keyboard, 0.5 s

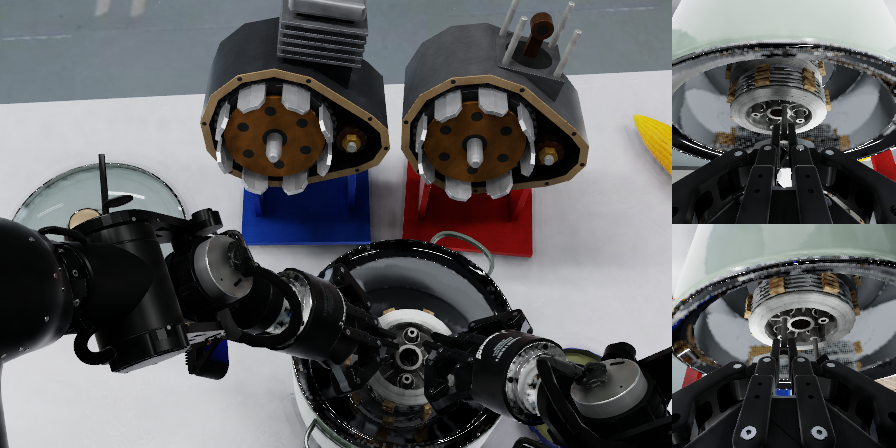R 106 774 260, -41 79 46, -75 -1 -66, 10. L 50 772 265, 61 79 8, -12 0 99, 10. Camera 902, 0 89 46, 100 0 0

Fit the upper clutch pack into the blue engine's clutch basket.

R> e13 x6 L> e13 x5
